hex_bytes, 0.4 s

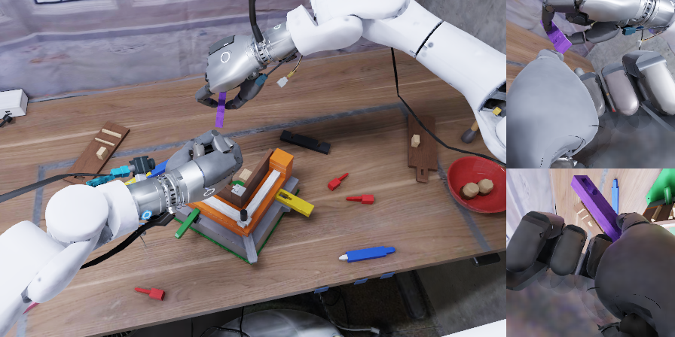R -64 596 558, -17 96 22, 97 20 -14, 11, tips -28 -147 244, -28 -168 247, -8 -135 151, 11 -139 143, 32 -146 135. L -68 568 448, 4 17 98, 100 7 -6, 26, tips -21 149 240, -20 182 239, 0 141 147, 18 144 139, 35 150 128. Camera 883, 0 83 56, 100 0 0

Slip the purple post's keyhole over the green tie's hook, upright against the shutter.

800800800800800800FFF80080080080080080080080080080080080080080080080980A9707FE8027FEB15800800800800800800800800800800800800800800800
